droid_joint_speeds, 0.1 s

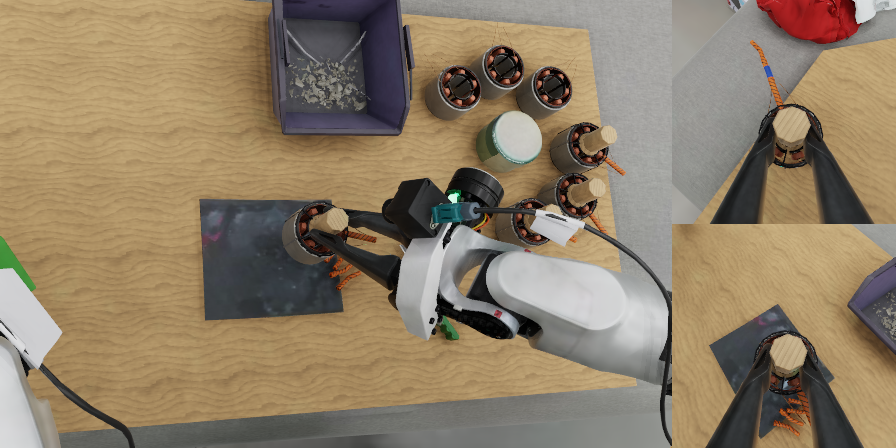R joints -52 -38 79 -8 55 -12 19, 280 -11 111, 47 67 -57, 81 -59 -3, 19. L joints -6 10 10 -10 -8 25 46, 283 300 93, 65 44 -62, 55 -83 0, 19. Camera 161 202 712, 18 -33 -93, -10 -94 32

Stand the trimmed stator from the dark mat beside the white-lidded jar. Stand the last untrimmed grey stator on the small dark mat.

[0.76, -0.18, -0.88, -0.13, -0.23, -0.44, 0.13, 0.85, 0.00, 0.00, 0.00, 0.00, 0.00, 0.00, 0.00, 0.75]
